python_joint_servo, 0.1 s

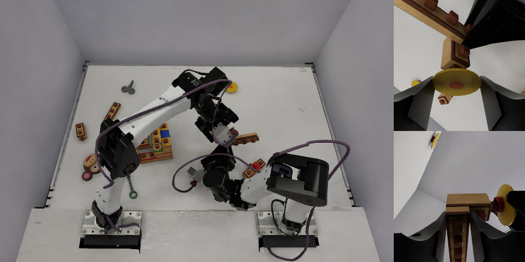R joints 71 100 23 50 66 -92, 249 -93 133, 98 7 -19, 13 52 85, 31. L joints -47 117 116 -70 26 100, 289 -63 199, -12 -50 -86, -56 75 -35, 63. Camera -167 21 965, 49 -1 -87, 0 -100 1
right.servo_j([1.246, 1.738, 0.395, 0.879, 1.155, -1.605])
right.gripper.move(0.031)
left.servo_j([-0.824, 2.035, 2.028, -1.227, 0.453, 1.745])
left.gripper.move(0.063)

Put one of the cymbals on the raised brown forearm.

right.servo_j([1.249, 1.735, 0.396, 0.905, 1.155, -1.611])
right.gripper.move(0.000)
left.servo_j([-0.833, 2.033, 2.021, -1.214, 0.452, 1.747])
left.gripper.move(0.022)
